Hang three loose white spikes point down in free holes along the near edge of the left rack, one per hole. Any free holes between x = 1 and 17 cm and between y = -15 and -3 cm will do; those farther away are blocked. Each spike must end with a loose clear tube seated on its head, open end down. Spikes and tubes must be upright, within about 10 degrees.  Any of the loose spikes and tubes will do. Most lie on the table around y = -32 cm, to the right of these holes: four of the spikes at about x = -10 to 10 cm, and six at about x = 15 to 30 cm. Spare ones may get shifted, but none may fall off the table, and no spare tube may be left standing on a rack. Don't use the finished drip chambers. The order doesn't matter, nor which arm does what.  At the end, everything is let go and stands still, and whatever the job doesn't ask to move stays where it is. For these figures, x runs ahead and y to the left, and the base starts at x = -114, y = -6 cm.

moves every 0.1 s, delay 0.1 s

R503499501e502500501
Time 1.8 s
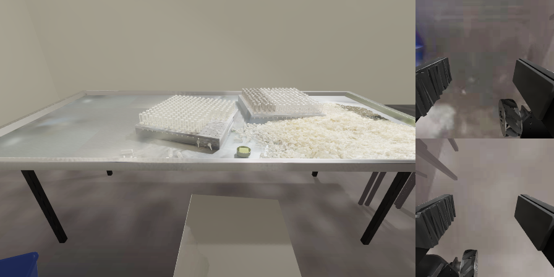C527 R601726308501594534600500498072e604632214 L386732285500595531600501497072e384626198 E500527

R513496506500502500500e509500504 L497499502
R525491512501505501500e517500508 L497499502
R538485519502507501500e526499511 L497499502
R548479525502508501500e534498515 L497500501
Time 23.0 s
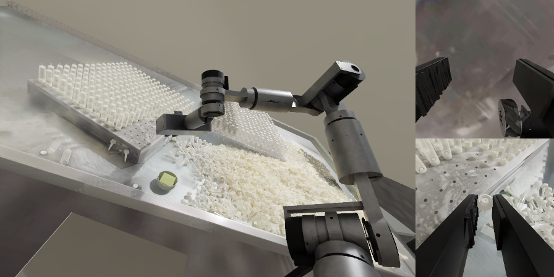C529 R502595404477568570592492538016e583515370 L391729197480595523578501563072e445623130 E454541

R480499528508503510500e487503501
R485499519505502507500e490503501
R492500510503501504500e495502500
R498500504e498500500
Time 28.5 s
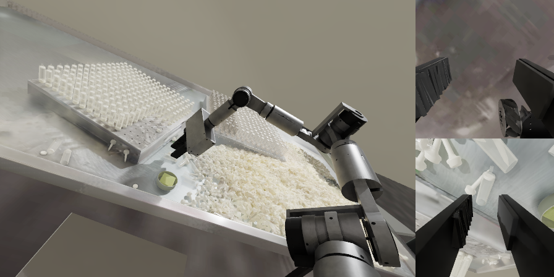C529 R515609394461592508515515402030e613537371 L391729198480595523578501563072e445623130 E454541

R504503505488515507500e512509496
R502501502496505502500e505503498
hold
hold
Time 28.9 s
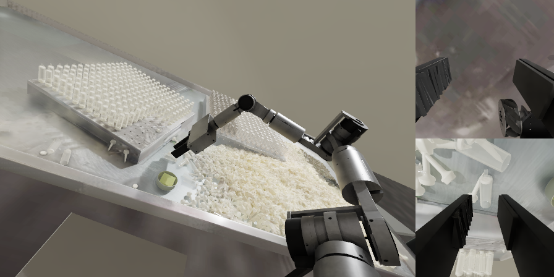C529 R516609396455589502495500400030e617541370 L391729197480595523578501563072e445623130 E454541

hold
hold
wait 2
R500506500
R500512499500501500500
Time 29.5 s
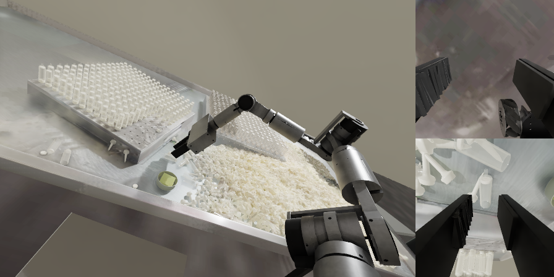C529 R516610396455589503495500400030e617541370 L391729198480595523578501563072e445623130 E454541

R499515499
R498515500
R498515500
R498510500
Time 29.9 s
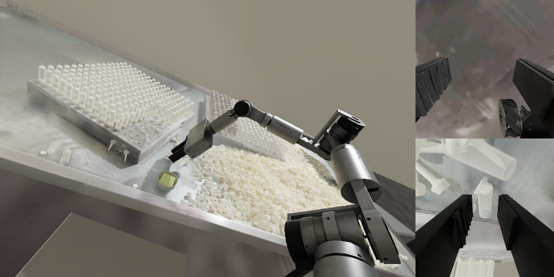C529 R515616396455589503494500400030e616540371 L391729198480595523578501563072e445623130 E454541

R499506500
R499505500
R499503499500500500481
R500501500500500500481
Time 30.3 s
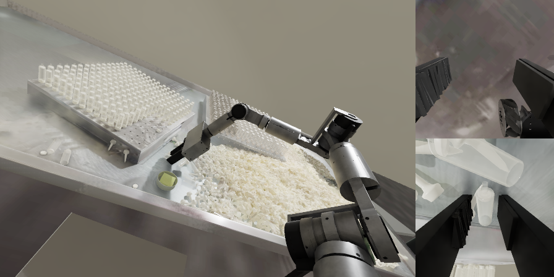C529 R515618396455589503494500400018e615540371 L391729198480595523578501563072e445623130 E454541

R500501500500500500493
R500500500500500500494
R500500500500500500494
R500500500500500500504
hold
R500485500
R500470500
R506463489505496496500
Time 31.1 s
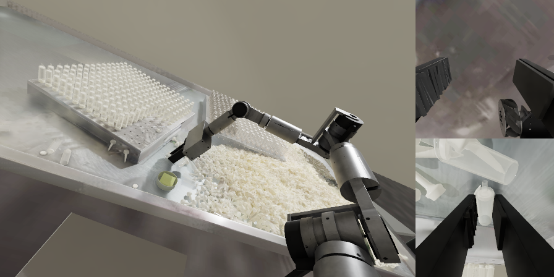C529 R516615395456590502494500400017e615540371 L391729198480595523578501563072e445623130 E454541

R516464476509492490500
R517462473510491488500
R517461473510491488500
R508477485507494494500
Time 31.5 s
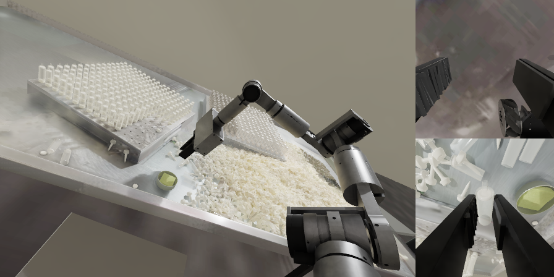C529 R524598384472595510507512401017e615538371 L391729197480595523578501563072e445623130 E454541

R500493497502498500500
hold
hold
hold
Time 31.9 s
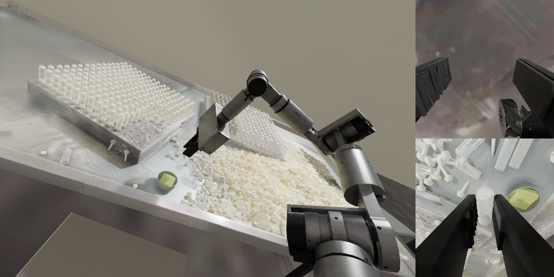C529 R524596384472595512509515402017e613536371 L391729198480595523578501563072e445623130 E454541

hold
R501501504502499498500e496496501
R505505513508496492500e488489502
R509510524514492484500e477481504
R511511533519487477500e465476505
R510508540523483472500e454474505
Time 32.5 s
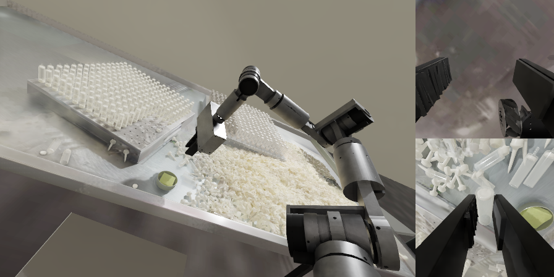C529 R527599391486596524522527406017e607531372 L391729197480595523578501563072e445623130 E454541

R504502543526479468500e443475503
R494495542527476465500e433480501
R481490537527475464500e427488497
R467489527526474465500e424497493
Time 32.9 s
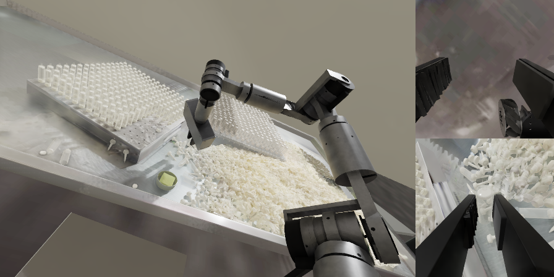C529 R527598410516578560565538434017e583522372 L391729197480595523578501563072e446623130 E454541

R456490515525474467500e426506488
R449492504522476470500e431513485
R447496494519478474500e440517483
R452500487515481480500e452518484
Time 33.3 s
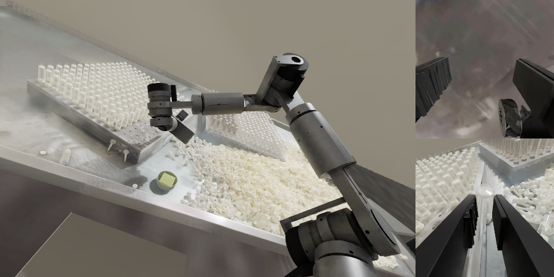C529 R505593415514539591597512479017e552525367 L391729197480595523578501563072e446623130 E454541

R463503486511486486500e466515487
R478503490506492492500e480510492
R491501496502497497500e493504497
R498500499
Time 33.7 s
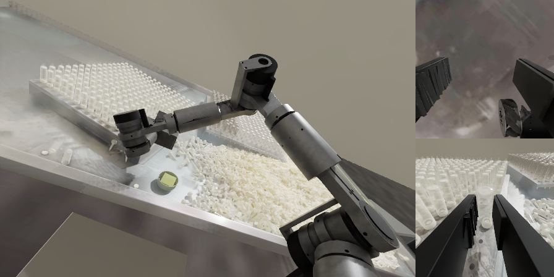C529 R495594411506528596600500494017e541530363 L391729197480595523578501563072e446623130 E454541

hold
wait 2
R502503501e500502501
R504510502e500505502
R504511503e500506502
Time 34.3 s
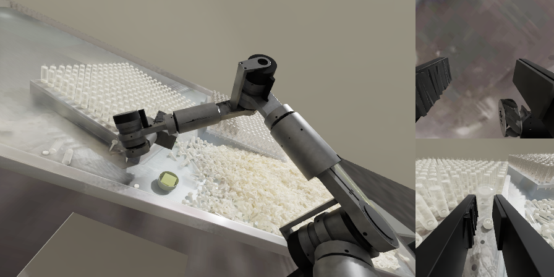C529 R496594411506527596600500493017e541530363 L391729197480595523578501563072e446623130 E454541

R503506502e500503501
hold
hold
hold
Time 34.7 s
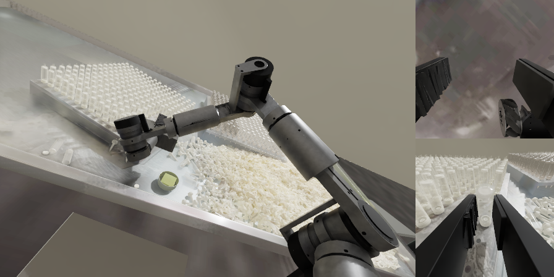C529 R497596412506527596600500493017e541532363 L391729197480595523578501563072e446623130 E454541

hold
R500502500
R500504500
R500503500
R500502500
R500503500
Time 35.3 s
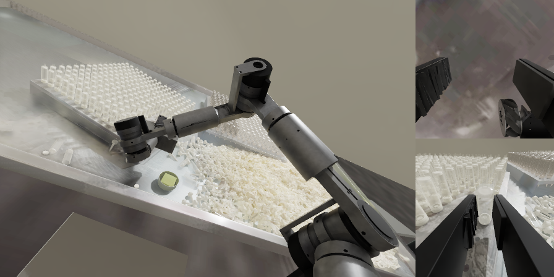C529 R497598412506527596600500493017e541532363 L391729197480595523578501563072e446623130 E454541

R500503500
R500502501
R500501502
R500501502
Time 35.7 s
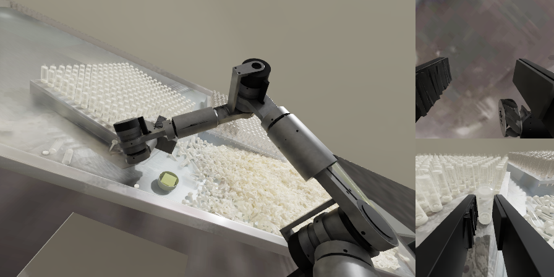C529 R497598412506527596600500493017e541533364 L391729197480595523578501563072e446623130 E454541

R500501502
R501501502497500501500
R500502502495500501500
R500501502494500501500
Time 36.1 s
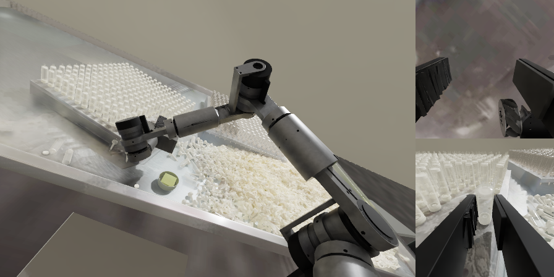C529 R497599413506530595600501494017e542532364 L391729197480595523578501563072e446623130 E454541

R501501502494500501500
R501500502495501501500
R500501502493501500500
R500502502491500500500
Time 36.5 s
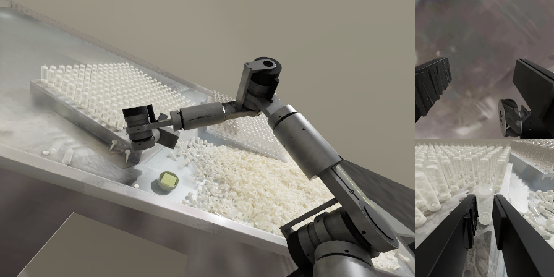C529 R497599414506537593600501493017e546530366 L391729197480595523578501563072e446623130 E454541

R501501502491500501500
R501501501495500501500
hold
hold
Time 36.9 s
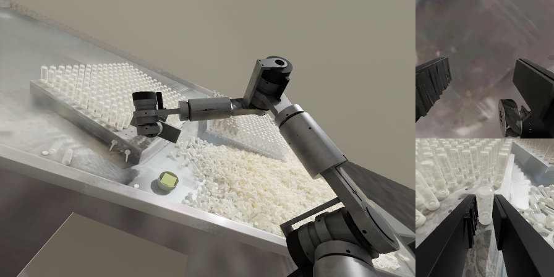C529 R496599415505546589600501493017e550528367 L391729197480595523578501563072e446623130 E454541

hold
R500501500500500500516
R500501500500500500516
R500501500500500500506
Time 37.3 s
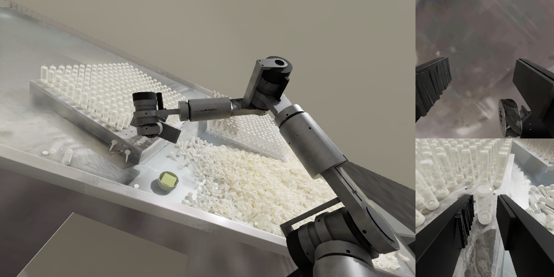C529 R497600415506546589600501493033e550528367 L391729197480595523578501563072e446623130 E454541

hold
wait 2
R499479490
R499457480
R497445487495495497500
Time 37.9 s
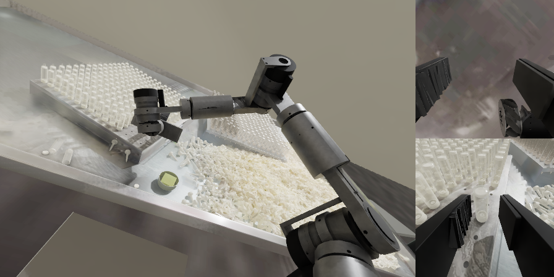C529 R498595412506547588600500493033e551525367 L391729197480595523578501563072e446623130 E454541

R497444496490490492500
R499441500490490491500
R500441500490490491500
R500466501494495496500
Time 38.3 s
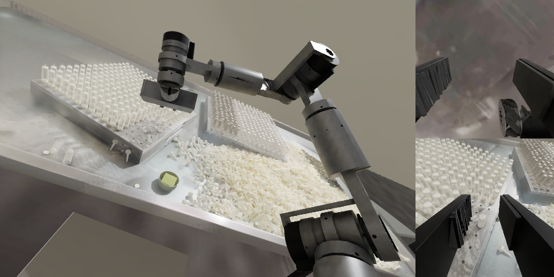C529 R496572409502557582599486508033e561514366 L391729197480595523578501563072e446623130 E454541

R500490501
hold
hold
hold
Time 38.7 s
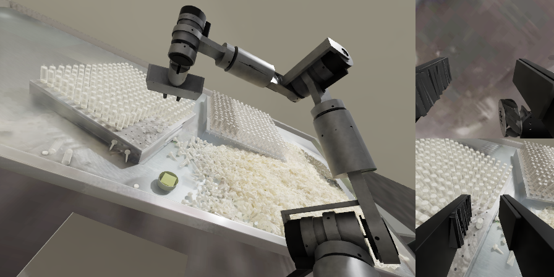C529 R496565409500560580598486511033e564511365 L391729197480595523578501563072e446623130 E454541

R501501500500499499500e501501500
R504505500498499497500e501501501
R509511499496498493500e502503502
R513516498494496489500e503505504
R517520498493495486500e504506504
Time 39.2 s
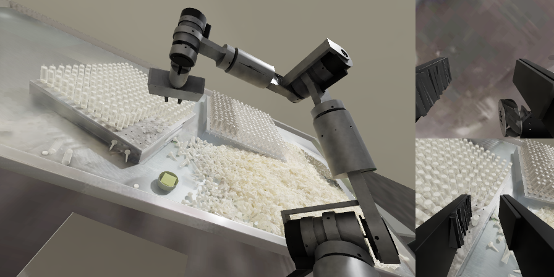C529 R499570409503564577596476515033e565512366 L391729197480595523578501563072e446623130 E454541

R521524497491494484500e505507505
R524527495489493482500e506508506
R527528493487492481500e507508506
R529529491485491481500e508509506
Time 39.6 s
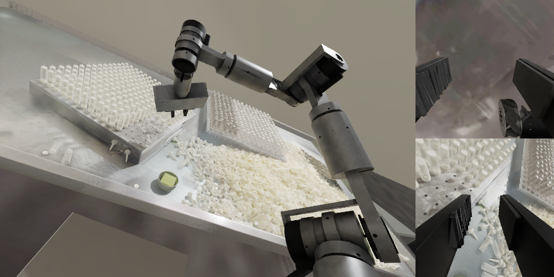C529 R508579407512572569586458528033e567515368 L391729197480595523578501563072e446623130 E454541

R530529489484489480500e509510507
R531529487482488480500e509510507
R532529485481487481500e510510506
R533527484480486482500e511510506
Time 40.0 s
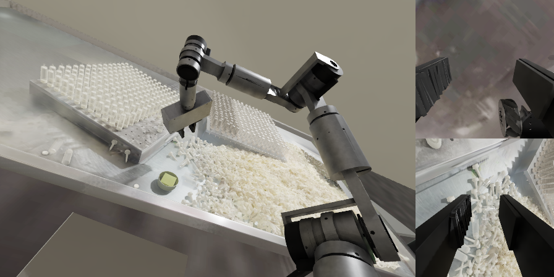C529 R522592401527582550561445557033e572519371 L391729197480595523578501563072e446623130 E454541

R532525482479486483500e511510506
R531522481479486485500e510510505
R530520480478486487500e511510505
R527517480478486488500e510509504
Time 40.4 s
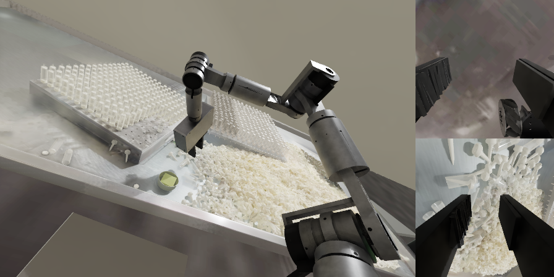C529 R536602393538588530532457584033e576523373 L391729197480595523578501563072e446623130 E454541

R525515481479487490500e509509504
R523513482481488492500e510508503
R521510483482489494500e509507503
R518508484483490495500e508506502
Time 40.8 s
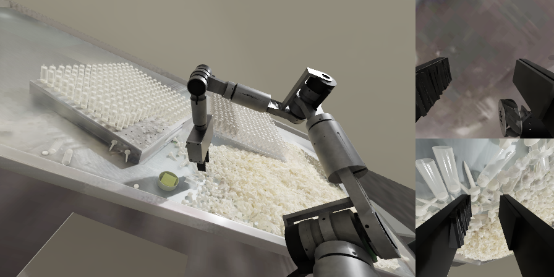C529 R544607386545588514513478597033e580526374 L391729197480595523578501563072e446623130 E454541

R515506486486492496500e507505502
R511505489489493497500e505504501
R508503492492495499500e504503501
R505502495495497499500e504502501
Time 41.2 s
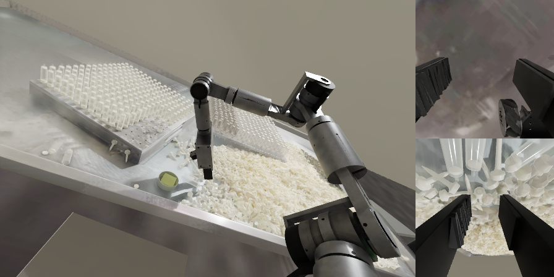C529 R550609380548587502500498600033e582528375 L391729197480595523578501563072e446623130 E454541

R502501499e501501500
hold
hold
hold
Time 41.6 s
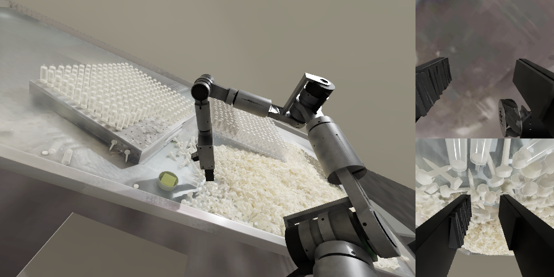C529 R551609380549587501499500600033e583528375 L391729197480595523578501563072e446623130 E454541

hold
R502505498500501500492
R504509496500502500492
R504512498
R504514500
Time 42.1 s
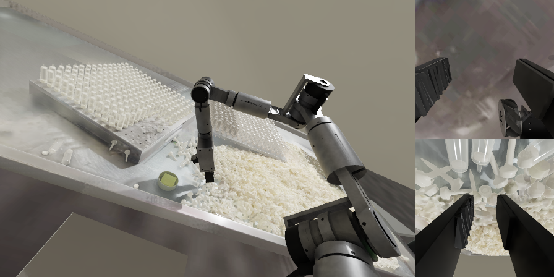C529 R552612379549587500501500600026e583529375 L391729197480595523578501563072e446623130 E454541

R504514500
R503509500
R502505499
R502505500
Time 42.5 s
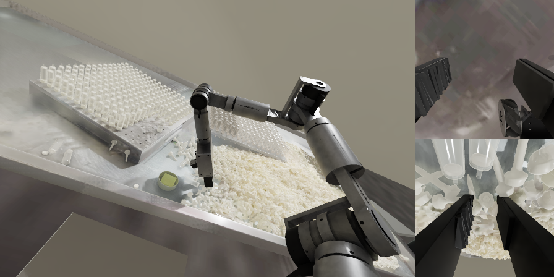C529 R553616379549587499501500600026e583530376 L391729197480595523578501563072e446623130 E454541

R501504500500500500485
R501501500500500500485
R500500500500500500494
R500500500500500500495
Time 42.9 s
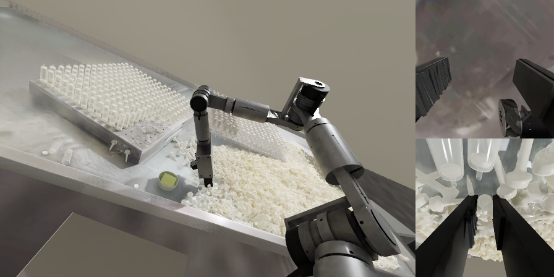C529 R554617379549587499501500600016e585530376 L391729197480595523578501563072e446623130 E454541

R500500500500500500495
R500501500500500500505
hold
R500485500
R500470500
R503465486503503508500
R508466472505506515500
R510465469506506518500
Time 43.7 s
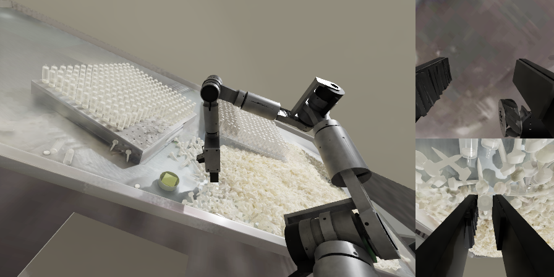C529 R555606375543590501504497600016e592529374 L391729197480595523578501563072e446623130 E454541

R511465469506506518500
R510465468506505517500
R510465468506505517500
R505480482503503511500
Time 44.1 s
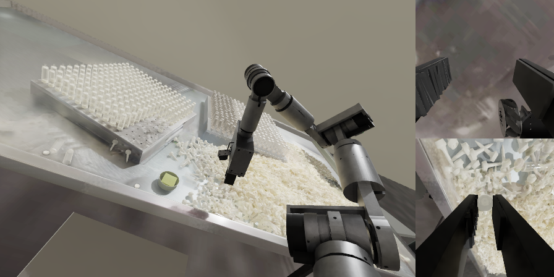C529 R561589359518598507517490598016e611534371 L391729198480595523578501563072e445623130 E454541

R500495496501500504500
hold
hold
hold
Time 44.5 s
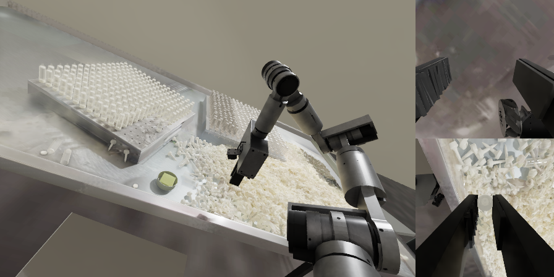C529 R561588358514599507517490598016e614536371 L391729198480595523578501563072e445623130 E454541

hold
R497501503501502500500e499499500
R488504509503506503500e496497501
R476508517507511506500e494496501
R467511525511516509500e490493502
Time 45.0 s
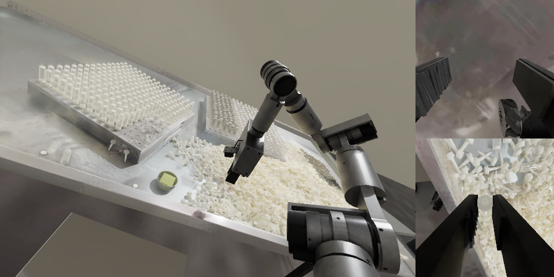C529 R556590362510599512527486595016e612535371 L391729198480595523578501563072e445623130 E454541

R459512532513519512500e487492503
R452511539515520514500e484491503
R448510543516519516500e481491504
R445508543515517519500e481493504
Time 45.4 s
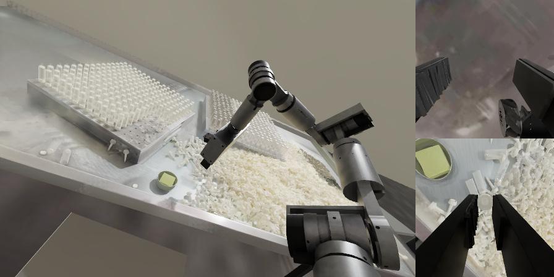C529 R535594378495594533558476578016e606532372 L391729198480595523578501563072e445623130 E454541

R443505541514515521500e480495504
R442502538513512521500e478495504
R444501531512508520500e478497504
R448500523509505519500e480499503
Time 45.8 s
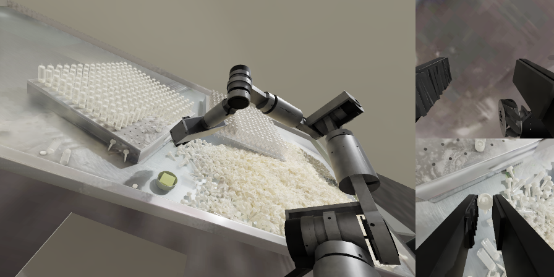C529 R509595395473580553578485561016e598530374 L391729198480595523578501563072e446623130 E454541

R454500516506502517500e483500503
R462500510505501514500e485500502
R472500505503500510500e488501502
R483500502501499506500e494501501
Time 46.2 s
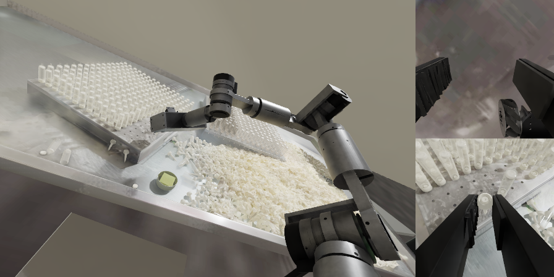C529 R493594399458569559581499559016e592530375 L391729197480595523578501563072e446623130 E454541

R494501500e498500500
hold
hold
hold
